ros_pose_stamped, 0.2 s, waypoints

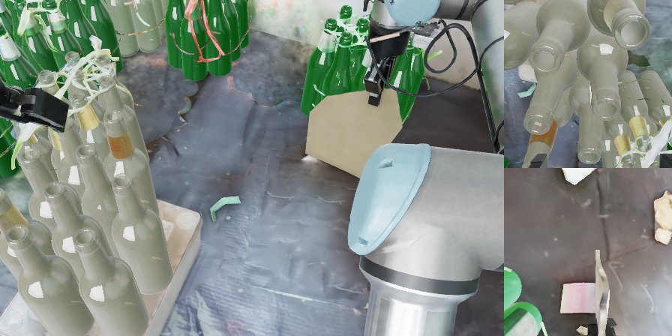R 756 -148 205, -12 -4 -99, -92 39 10, 7. L 374 341 426, 50 -1 -87, -1 100 -2, 87. Camera -4 1 850, 63 9 -77, 16 -99 2
right_pose: {position: {x: 0.7564, y: -0.1485, z: 0.2048}, orientation: {x: 0.553, y: -0.831, z: -0.016, w: 0.063}}
right_gripper: {position: 0.0067}
left_pose: {position: {x: 0.3743, y: 0.3411, z: 0.4257}, orientation: {x: -0.008, y: 0.966, z: -0.006, w: 0.259}}
left_gripper: {position: 0.0870}

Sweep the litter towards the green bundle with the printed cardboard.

right_pose: {position: {x: 0.7604, y: -0.1484, z: 0.2475}, orientation: {x: 0.553, y: -0.831, z: -0.013, w: 0.060}}
right_gripper: {position: 0.0000}
left_gripper: {position: 0.0871}
